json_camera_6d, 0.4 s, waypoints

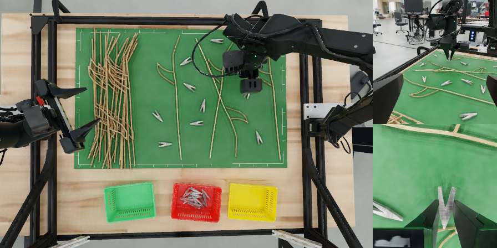R 192 -183 676, 1 5 100, -5 -100 5, 13. L -243 -47 504, 90 -42 11, 42 91 -1, 80. Camera 703, 3 -3 -100
{"right": {"position": [0.192, -0.183, 0.676], "rotation": [-0.999, 0.050, 0.003, -0.050, -0.998, 0.046], "gripper": 0.013}, "left": {"position": [-0.243, -0.047, 0.504], "rotation": [0.098, -0.055, -0.994, 0.419, 0.908, -0.009], "gripper": 0.080}}

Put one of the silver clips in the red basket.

{"right": {"position": [0.082, -0.087, 0.648], "rotation": [-0.922, 0.387, -0.004, -0.387, -0.922, 0.025], "gripper": 0.000}, "left": {"position": [-0.243, -0.047, 0.504], "rotation": [0.098, -0.054, -0.994, 0.419, 0.908, -0.008], "gripper": 0.080}}
